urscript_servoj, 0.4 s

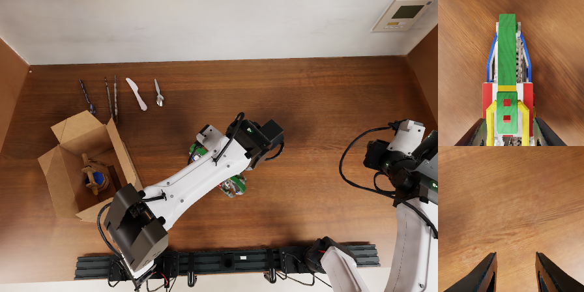R joints -35 62 50 -34 -12 -11, 281 -402 206, 66 -22 -71, -33 -95 -1, 30. L joints -52 110 97 -81 -25 -101, 275 24 155, 27 31 -91, 75 -67 -1, 35. Camera 67 31 793, 36 -2 -93, -3 -100 0
servoj([-0.6099, 1.0878, 0.8749, -0.5955, -0.2041, -0.1991]) # right
rq_move(173) # right
servoj([-0.9108, 1.9201, 1.6908, -1.4101, -0.4373, -1.7566]) # left
rq_move(161) # left

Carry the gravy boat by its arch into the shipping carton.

servoj([-0.9026, 1.9100, 1.6053, -1.3412, -0.4381, -1.7405]) # left
rq_move(157) # left
